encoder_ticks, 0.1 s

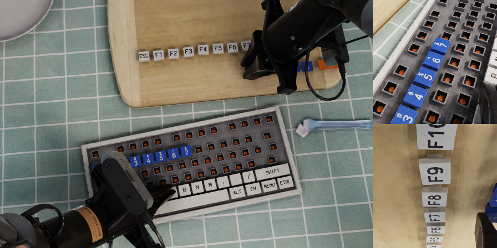R joints 18 127 -85 37 55 79, 384 -85 41, -6 49 -87, -100 -7 3, 14. L joints -42 106 -13 14 -56 1, 200 51 31, 43 -69 -58, -85 -53 0, 0. Camera 12 5 872, 33 1 -94, -3 -100 -3
2255,3490,1076,2470,2670,2949,14,1575,3257,1899,2205,1416,2064,0

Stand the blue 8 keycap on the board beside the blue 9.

2254,3489,1077,2474,2667,2948,0,1576,3261,1901,2205,1431,2064,0
